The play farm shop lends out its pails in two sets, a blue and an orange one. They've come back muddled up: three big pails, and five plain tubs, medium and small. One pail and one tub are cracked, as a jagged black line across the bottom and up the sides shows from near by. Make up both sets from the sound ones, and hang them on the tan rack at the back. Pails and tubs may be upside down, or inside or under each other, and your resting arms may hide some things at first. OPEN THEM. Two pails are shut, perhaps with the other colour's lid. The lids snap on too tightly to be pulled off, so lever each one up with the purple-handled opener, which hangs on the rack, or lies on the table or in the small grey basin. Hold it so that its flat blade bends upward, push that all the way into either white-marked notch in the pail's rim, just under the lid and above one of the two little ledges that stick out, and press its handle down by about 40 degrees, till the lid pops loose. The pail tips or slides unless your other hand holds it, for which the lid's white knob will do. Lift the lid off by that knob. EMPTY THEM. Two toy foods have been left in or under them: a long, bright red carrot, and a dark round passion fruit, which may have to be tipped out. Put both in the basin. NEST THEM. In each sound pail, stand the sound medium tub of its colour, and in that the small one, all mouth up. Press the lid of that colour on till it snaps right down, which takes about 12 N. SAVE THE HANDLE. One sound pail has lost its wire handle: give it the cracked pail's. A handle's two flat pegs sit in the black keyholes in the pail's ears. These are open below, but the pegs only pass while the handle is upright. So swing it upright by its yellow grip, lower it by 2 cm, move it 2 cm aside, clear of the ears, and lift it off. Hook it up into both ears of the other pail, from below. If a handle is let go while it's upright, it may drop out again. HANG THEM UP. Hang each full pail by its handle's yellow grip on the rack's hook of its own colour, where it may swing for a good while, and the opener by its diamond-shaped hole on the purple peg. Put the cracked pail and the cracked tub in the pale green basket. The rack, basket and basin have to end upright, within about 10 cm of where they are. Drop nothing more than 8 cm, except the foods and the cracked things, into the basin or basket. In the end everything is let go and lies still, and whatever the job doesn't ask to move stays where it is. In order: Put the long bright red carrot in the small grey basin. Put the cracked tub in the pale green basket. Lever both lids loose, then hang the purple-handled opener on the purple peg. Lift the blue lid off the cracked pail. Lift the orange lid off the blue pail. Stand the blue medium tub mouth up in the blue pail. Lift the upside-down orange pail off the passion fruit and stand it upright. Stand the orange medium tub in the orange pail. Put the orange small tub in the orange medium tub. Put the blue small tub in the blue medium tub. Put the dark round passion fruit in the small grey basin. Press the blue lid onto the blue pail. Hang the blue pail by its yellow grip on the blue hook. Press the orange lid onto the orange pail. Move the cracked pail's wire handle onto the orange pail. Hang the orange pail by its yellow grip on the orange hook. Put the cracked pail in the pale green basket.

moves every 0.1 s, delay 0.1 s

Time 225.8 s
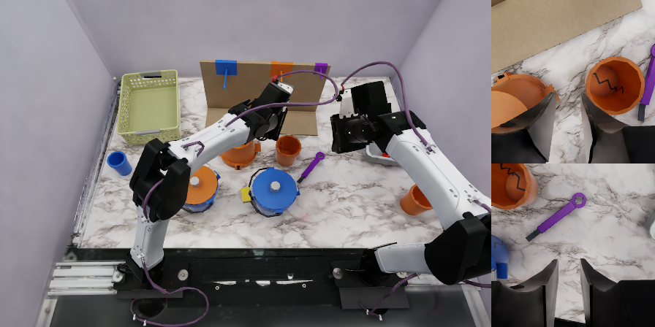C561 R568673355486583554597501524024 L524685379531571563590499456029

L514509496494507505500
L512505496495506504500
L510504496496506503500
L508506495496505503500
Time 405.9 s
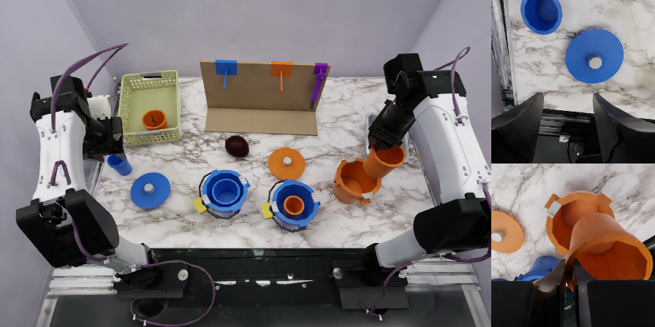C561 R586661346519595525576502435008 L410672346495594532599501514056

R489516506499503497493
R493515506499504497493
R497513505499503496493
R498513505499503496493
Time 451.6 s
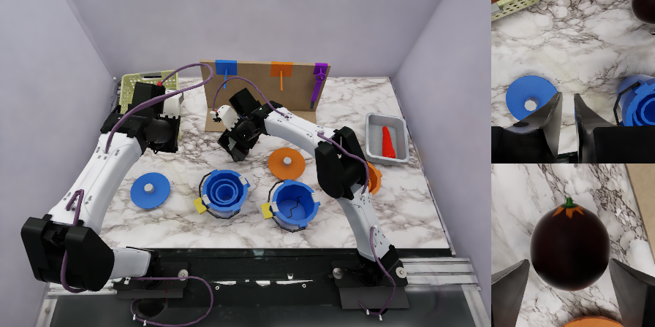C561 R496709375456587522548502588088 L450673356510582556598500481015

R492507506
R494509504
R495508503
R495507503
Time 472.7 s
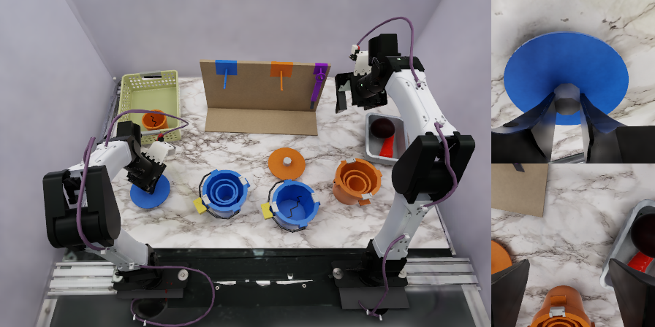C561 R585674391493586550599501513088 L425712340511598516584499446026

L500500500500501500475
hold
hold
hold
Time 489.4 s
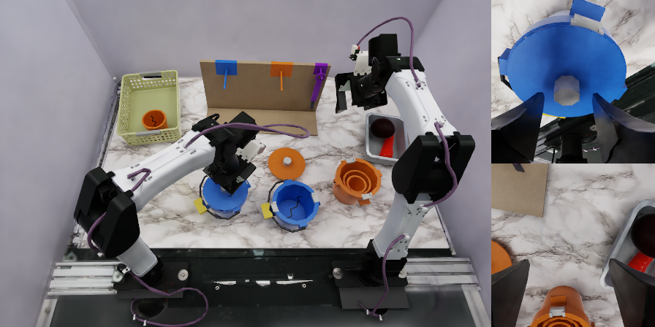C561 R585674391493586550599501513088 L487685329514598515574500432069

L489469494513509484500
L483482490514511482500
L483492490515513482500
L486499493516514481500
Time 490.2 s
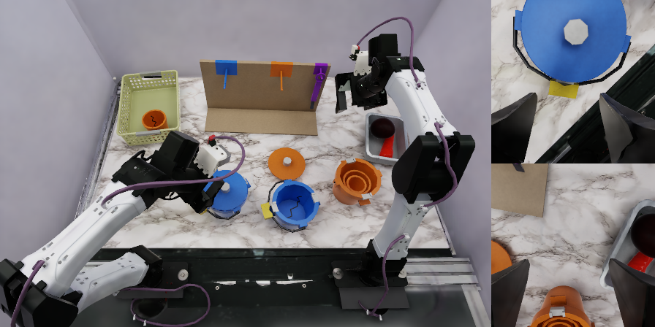C561 R585674391493586550599501513088 L472680320547580536566495425070

L500504501518516481500
L504502502516516484500
L507501503514515486500
L509501504513514488500
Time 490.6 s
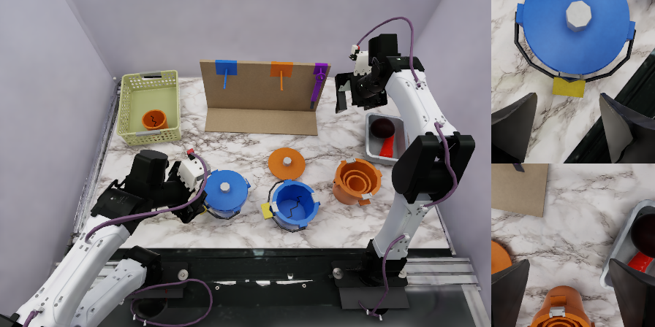C561 R585674391493586550599501513088 L468684319561567542560496420070

L509501503512512490500
L508501503511511490500
L507499504510510492500
L507499504509509492500
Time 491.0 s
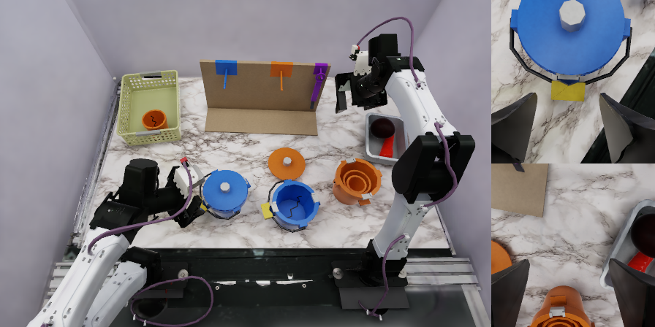C561 R585674391493586550599501513088 L468686319569559543555497417070

L507500504509509493500
L507498503507508494500
L507496503506507496500
L507494504505507497500
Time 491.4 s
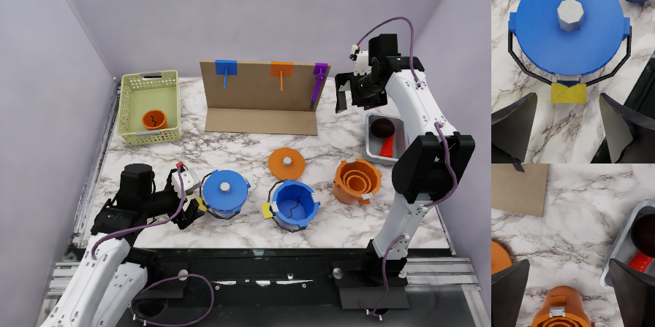C561 R585674391493586550599501513088 L468687319572554543553497415070

L506495504504506498500
L505496503504505498500
L505497503503505499500
L504497503503504499500
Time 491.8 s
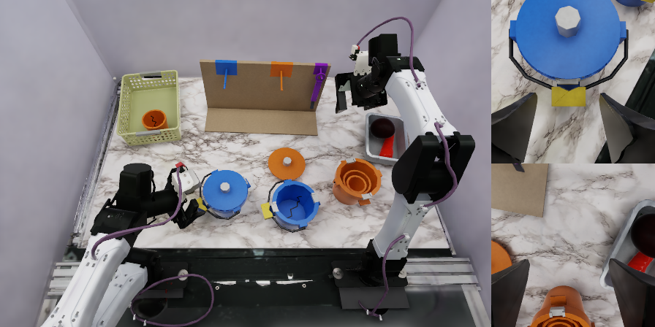C561 R585674391493586550599501513088 L469686319574551543550499414070

L503499502
L502499501
hold
hold
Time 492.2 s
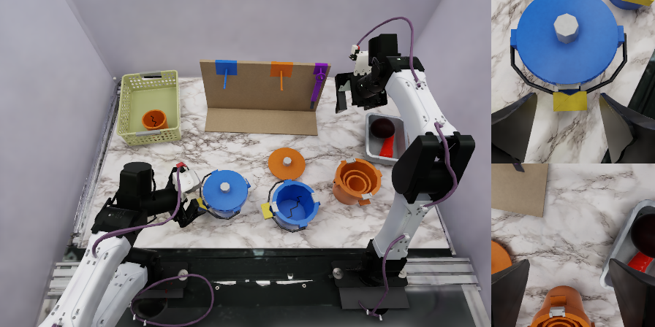C561 R585674391493586550599501513088 L470686320576550542548501412070

hold
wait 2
L499506499
L498513499499498500500
L498519498
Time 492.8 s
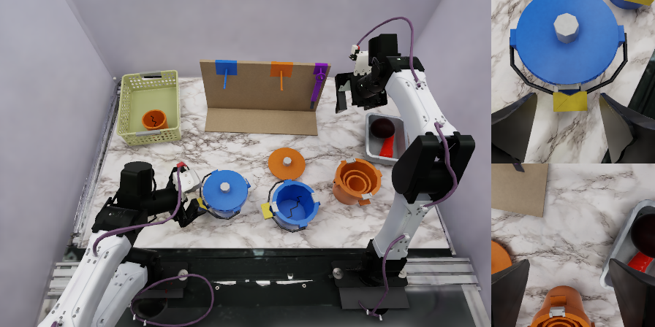C561 R585674391493586550599501513088 L470687320576551541548500412070

L498520498
L498516500
L499510502
L499508503
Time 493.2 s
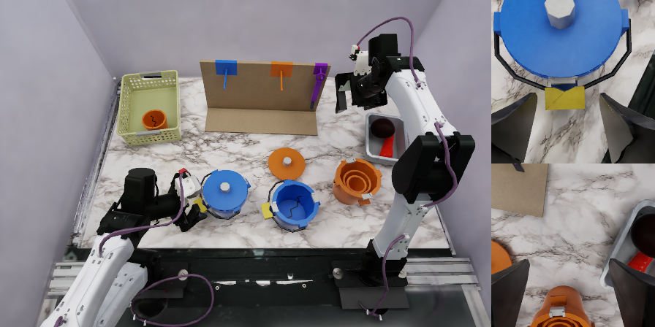C561 R585674391493586550599501513088 L470693318575552541548499412070

L499507503
L499509502
L499509502
L499508502
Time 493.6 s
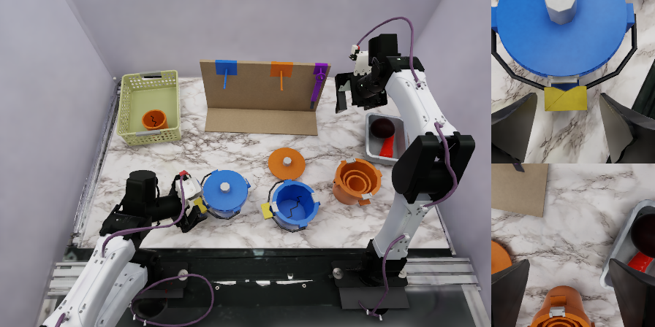C561 R585674391493586550599501513088 L470696318576551541548499412070

L499508502
L499506502
L499504501
L499502501
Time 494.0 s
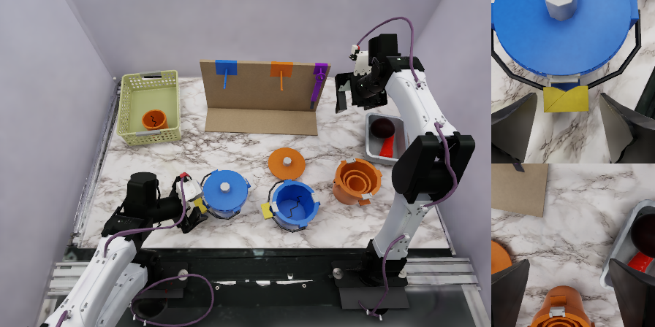C561 R585674391493586550599501513088 L470697319576550542548501412070

L499502501
L498503500
L498503500
L498502500
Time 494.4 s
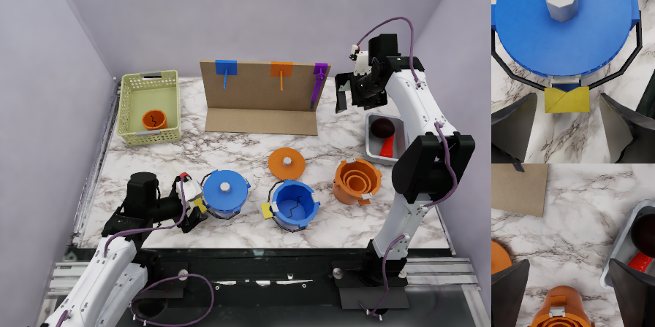C561 R585674391493586550599501513088 L470697319575550542549501413070

hold
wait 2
L500501500499499500495
L500501500499499500495
L500501500499499500495
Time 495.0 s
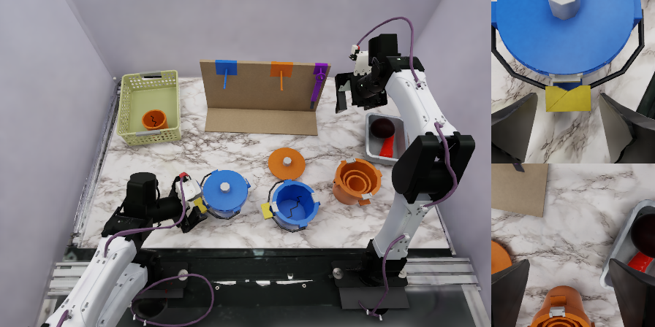C561 R585674391493586550599501513088 L470697319575550543549501413066

L500500500499499500495
L500500500499499500495
L500500500500499500495
L499500500500499501495
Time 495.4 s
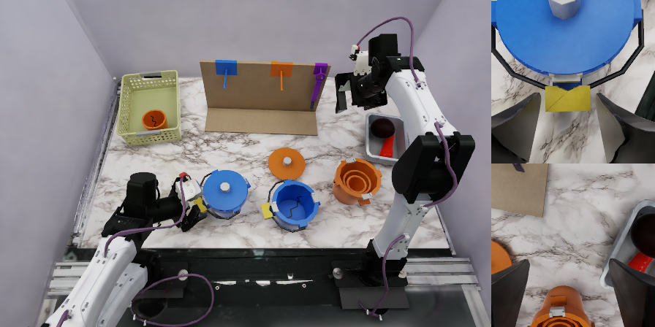C561 R585674391493586550599501513088 L470697319575550543549500413061

L499501501500499501495
L499501500500499501495
L500501500500500500495
L501500500500500500495
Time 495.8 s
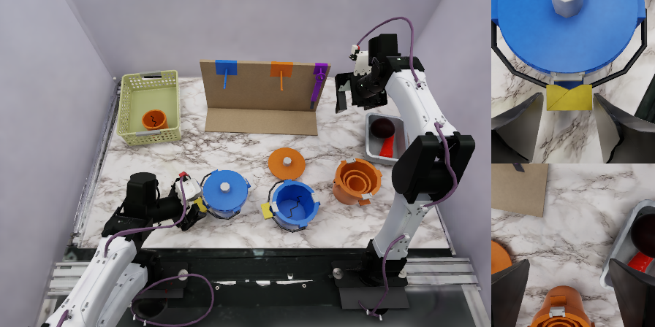C561 R585674391493586550599501513088 L469697319574551543551500414055

L501501499500501500495
L501500499500501500495
L501499500501501500495
L500500500500501500495
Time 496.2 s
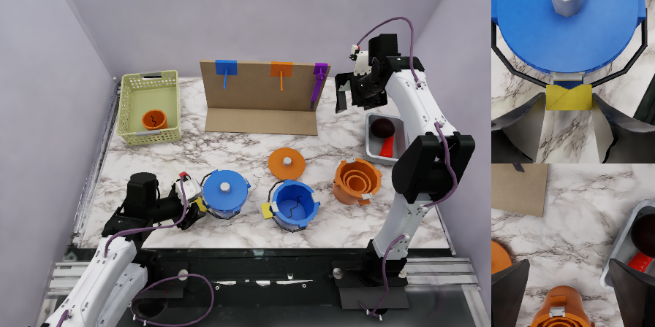C561 R585674391493586550599501513088 L469698319574551543551500414049

L500500500500500500495
L500499500500500500495
L500498500501500500495
L500499500500500500495
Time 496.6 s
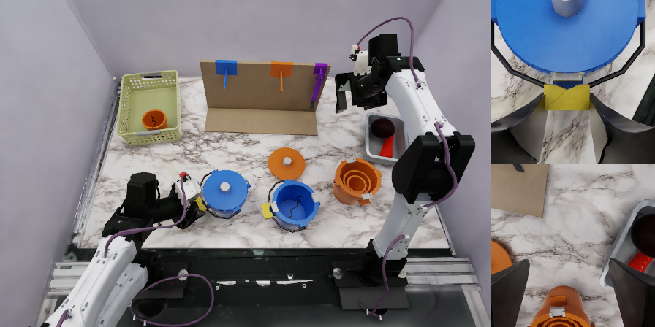C561 R585674391493586550599501513088 L469698319574551543551500414044

L500500500500500500495
L500500500500500500495
L500500500500500500508
hold
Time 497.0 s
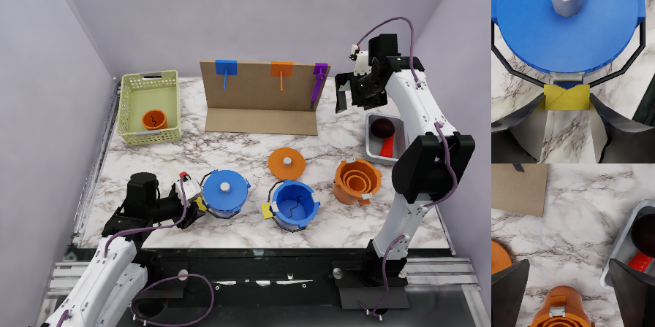C561 R585674391493586550599501513088 L469698319574551543551500414044

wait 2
L500495500501500498500
L500490499502500496500
L500482499504500493500
L501473498505501490500
L503468500506501488500
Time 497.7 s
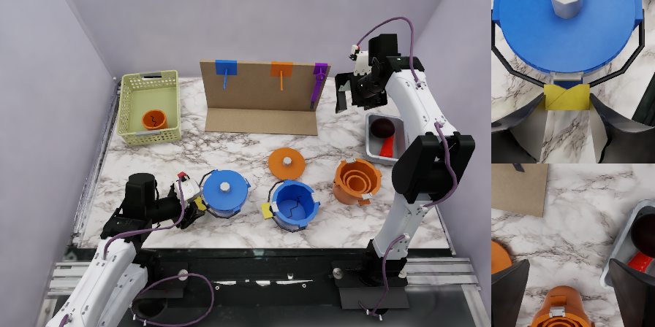C561 R585674391493586550599501513088 L469695319576547545551500414044

L505465501507502488500
L508462503507502487500
L510458505508502486500
L514455508510502485500
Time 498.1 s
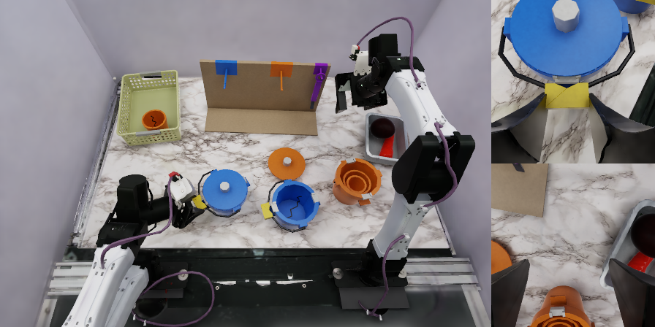C561 R585674391493586550599501513088 L469690319579539547552498414044

L517453510511502485500
L520454512512502485500
L522456512512502485500
L522462514511502485500
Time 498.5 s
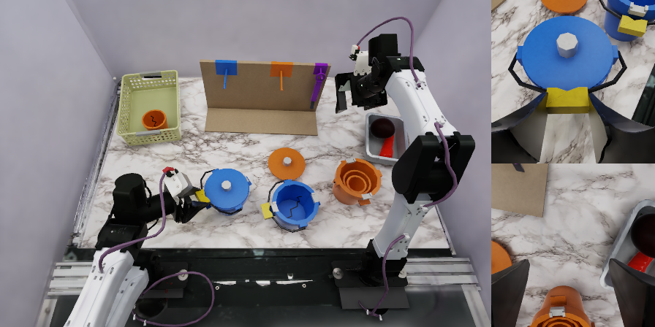C561 R585674391493586550599501513088 L474681321583526549551499414044

L522467515510500486500
L517475513508499488500
L513480511506499490500
L508483509505498492500
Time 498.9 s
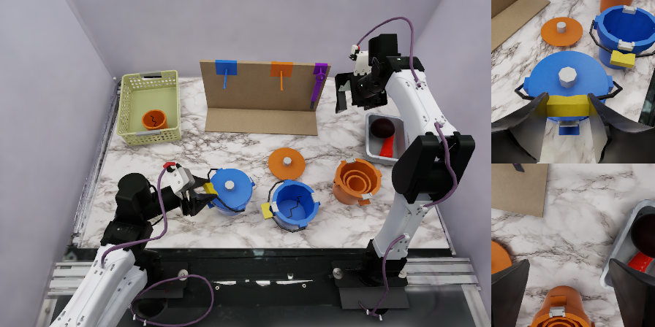C561 R585674391493586550599501513088 L480675324587514548549499413044

L504486508505498494500
L502489506504498496500
L500491505503498497500
L500492504503498498500
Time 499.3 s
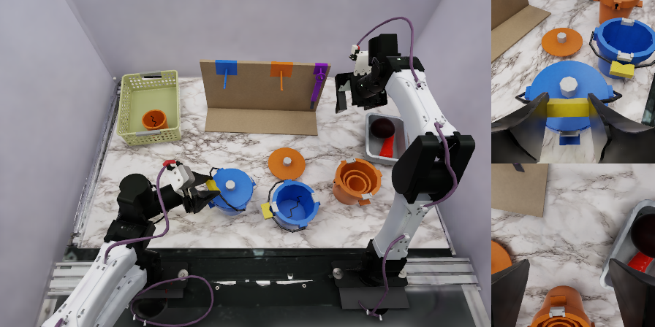C561 R585674391493586550599501513088 L481673325587510548549499413044

L500494503502498498500
L500494503502498499500
L499495503
L499496503
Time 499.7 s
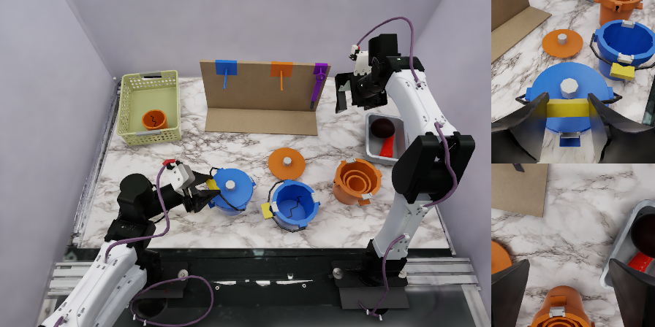C561 R585674391493586550599501513088 L481673325587509549549498413044

L499496502
L499496501
L499497501
L499497501
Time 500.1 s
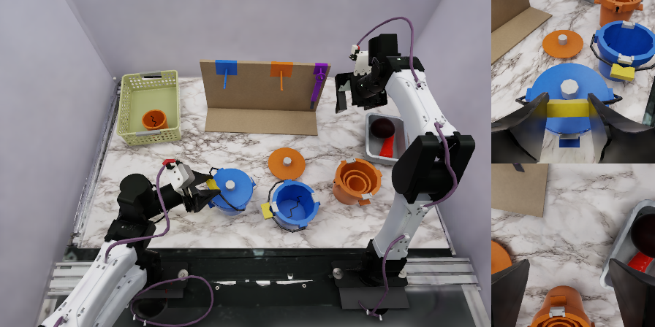C561 R585674391493586550599501513088 L481672326586509549550499413044

L499497501
L499497501
L500497501
L500498501
L500498501
L500498501
L500498501
L500498501
L500498501
L500498501
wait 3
L501497501500500501490
L503497501499500503490
L505495503497501506490
L507494503496501509490
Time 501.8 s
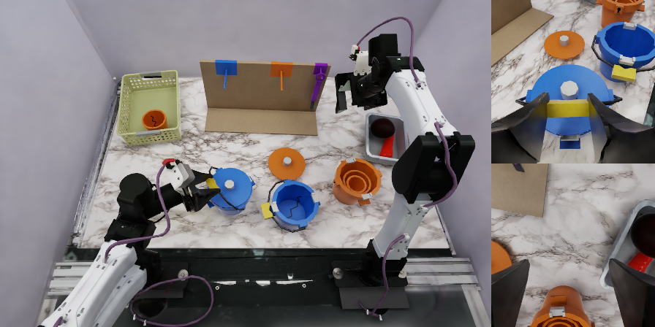C561 R585674391493586550599501513088 L481672326586510550551499414044

L507493503495502510490
L507493502495502511490
L507493502496502511490
L508492502496502511490
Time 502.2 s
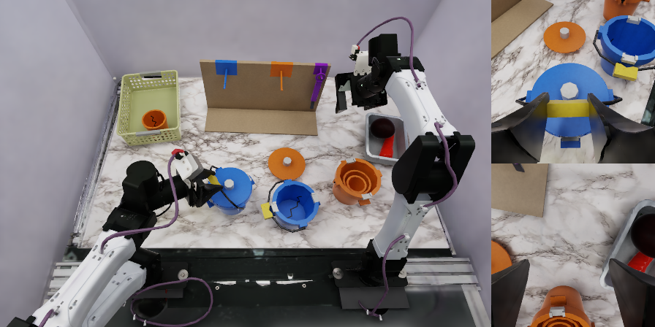C561 R585674391493586550599501513088 L483671328584522549550498414044

L508492501496502511490
L508492501496502511490
L508491502496502510490
L509491502497502510490
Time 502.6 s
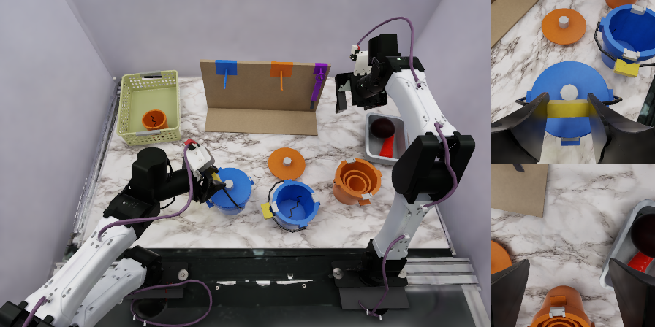C561 R585674391493586550599501513088 L486670329581535547550498414044

L509490502497502510490
L509490501497502510490
L509490501497502509490
L508490502497502509490
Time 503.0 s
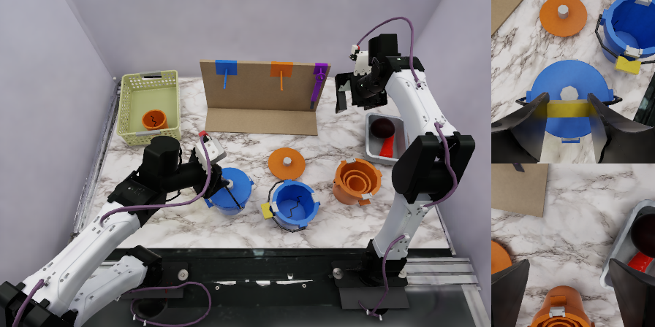C561 R585674391493586550599501513088 L488669331577546544551498414044

L509491501496502509490
L509491501496502510490
L509491501496502509490
L509492500496502509490
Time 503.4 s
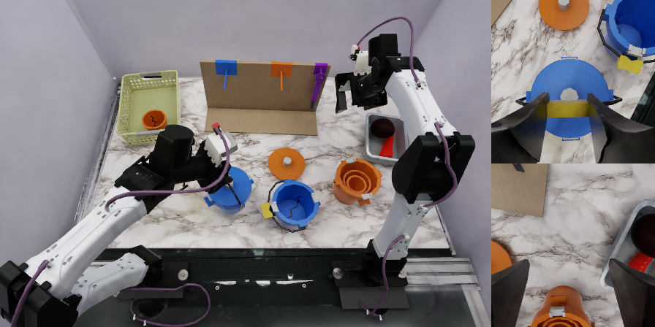C561 R585674391493586550599501513088 L491668332572556542551499414044

L508492500496502510490
L508491499495503510490
L506481499496501507490
L502472499498499504490
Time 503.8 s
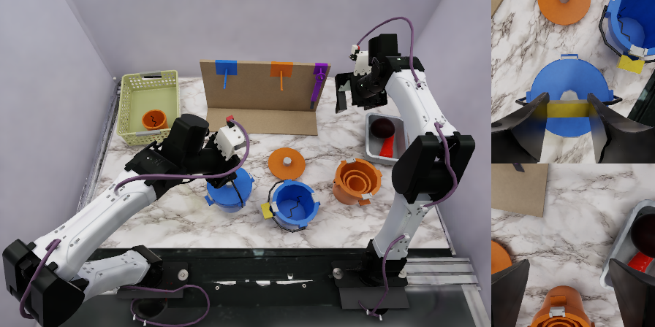C561 R585674391493586550599501513088 L493667334566564539551500414044

L497468510499492502490
L495469521499485500490
L496479520498485500490
L494487526497482500490
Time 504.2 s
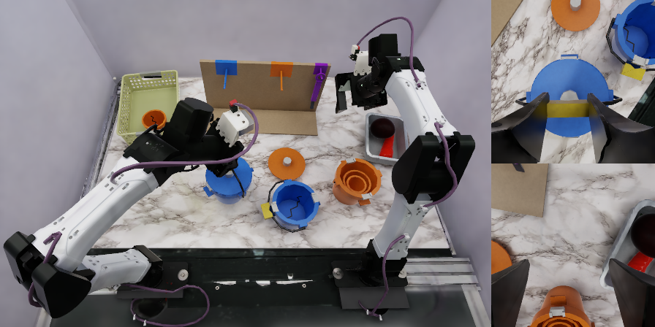C561 R585674391493586550599501513088 L494658340561564546558503419044

L491490531497480499490
L491489531498481499490
L491487537499480498490
L492486539500479497490
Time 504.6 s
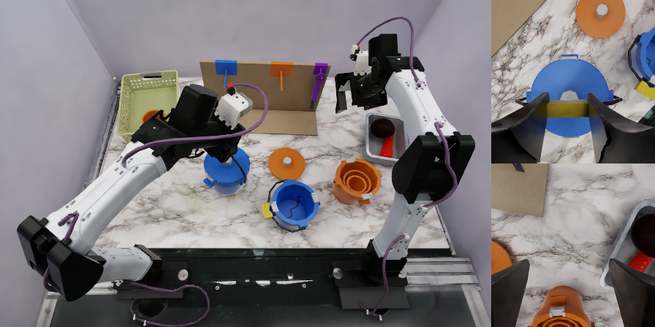C561 R585674391493586550599501513088 L491658349551567554571502430044

L494485535501481497490
L493486538501480497490
L493486540502479497490
L494485538502481496490
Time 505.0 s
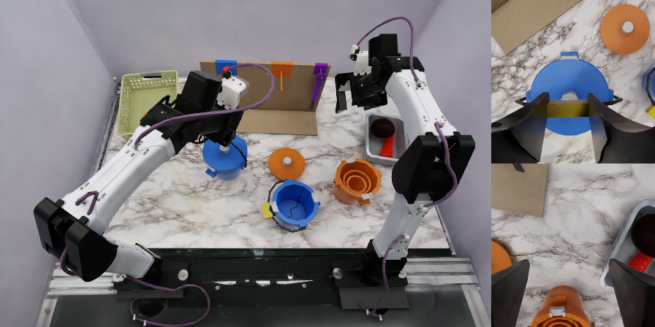C561 R585674391493586550599501513088 L490657361541567562583502444044

L492487540502479497490
L491487542502478497490
L492486537502480497490
L490487539502478497490
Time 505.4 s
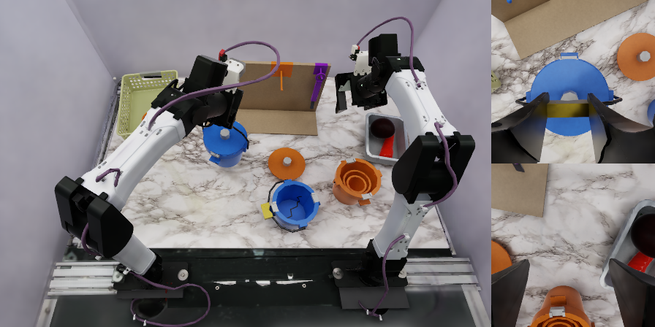C561 R585674391493586550599501513088 L489656372530567568591502458044

L488490538501477498490
L489489533501479498490
L488491534501478499490
L487492529500478499490
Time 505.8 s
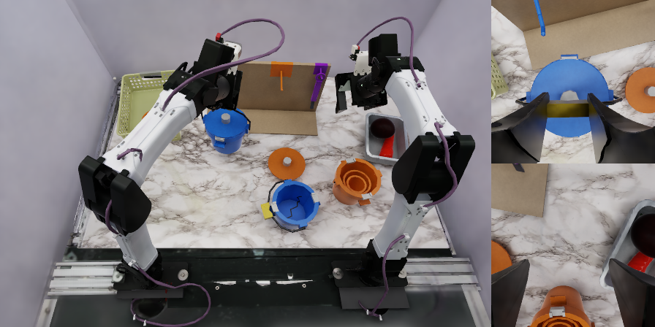C561 R585674391493586550599501513088 L488655386516566573597501477044

L487491524501481499490
L489494521501485499490
L489497515500490499490
L491496512500493500490
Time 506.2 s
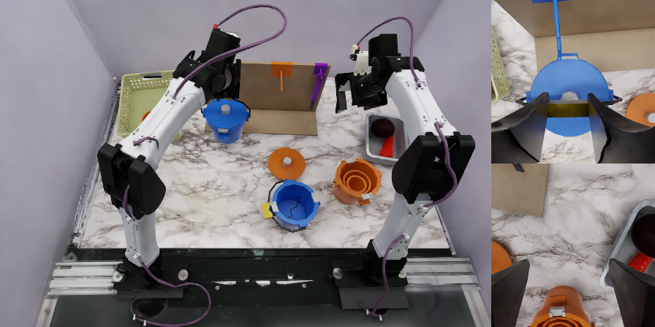C561 R585674391493586550599501513088 L487656393507566575599501490044

L493496511501495499490
L494495508501496500490
L495493507501497499490
L496492508502497499490
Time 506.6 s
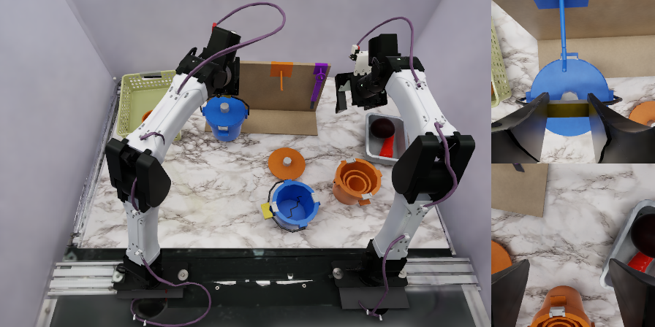C561 R585674391493586550599501513088 L486658398505567575600501493044

L496492506502498499490
L496492506
L496492507
L497491507
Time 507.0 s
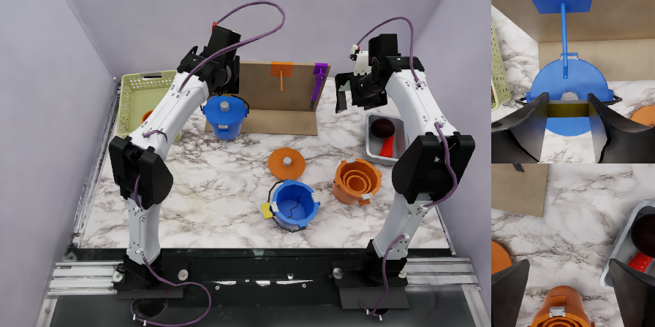C561 R585674391493586550599501513088 L486659400504566575600501493044

L497491503
L497490501
L498489499
L498489499
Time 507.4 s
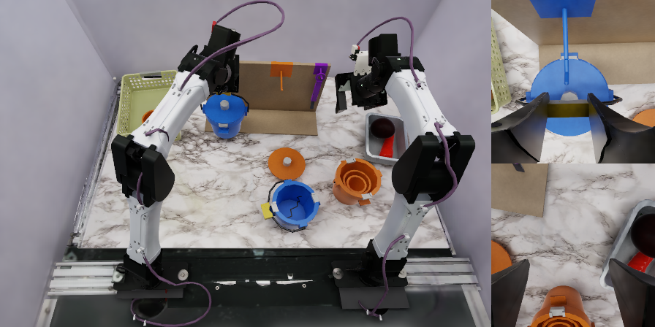C561 R585674391493586550599501513088 L486659401504566575600501494044

L498488499
L498489499
L498491499
L497495499
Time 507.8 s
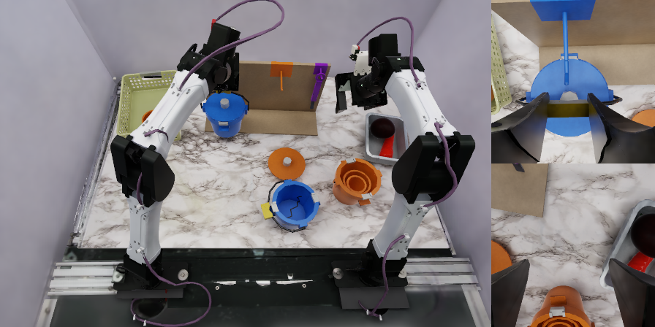C561 R585674391493586550599501513088 L486657401504565576600501494044

L498497498
L499497498
L500497499
L500496499
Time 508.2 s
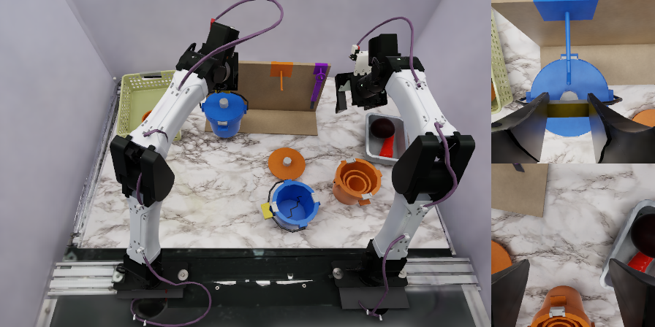C561 R585674391493586550599501513088 L485657401503566575600501494044

L500496500
L500496500
L500496500
L500496500
L500496500
L500496500
L500496500
L500497500
L500497500
L500497500
L500497500
L500497500
L500497500
L501496504
L501496508
L501498515
L501507521
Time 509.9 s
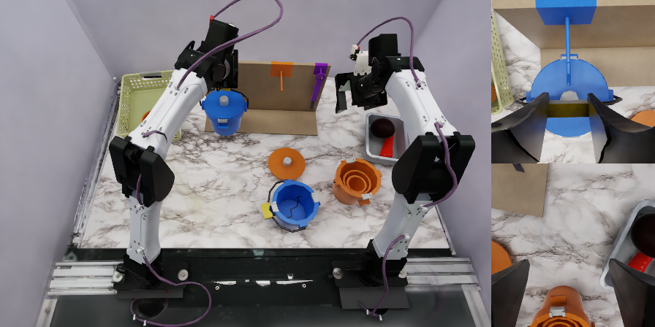C561 R585674391493586550599501513088 L485651402505562578600499495044

L502524524495500502490
L502537526493500503490
L502536524494500503490
L501533520496500502490
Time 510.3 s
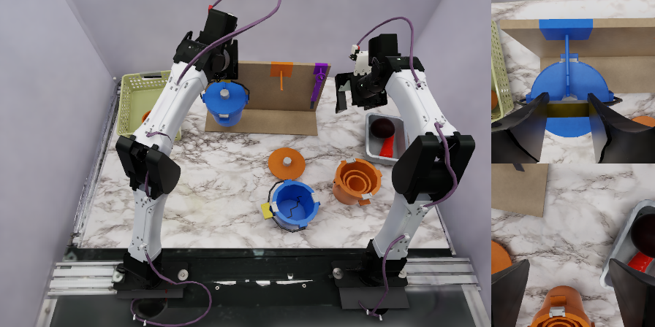C561 R585674391493586550599501513088 L486652407505563578600498495044

L500530514496500502490
L501530511496501502490
L502532512496501503490
L502535513496501503490
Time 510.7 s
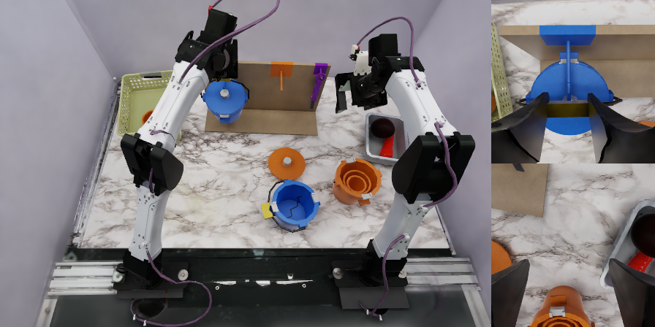C561 R585674391493586550599501513088 L485653408505563577600498495044

L502536513497501503490
L502537513497501503490
L502536512496501503490
L501528509497501503490
L502524508497501502490
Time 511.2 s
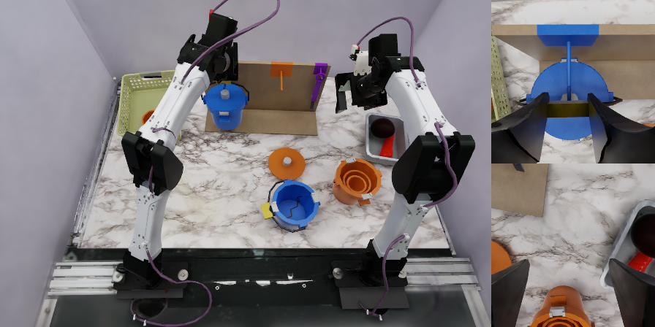C561 R585674391493586550599501513088 L485656409504564577600498496044

L502524508497501502490
L502524507497501503490
L502524506497501503490
L502525505496501503490
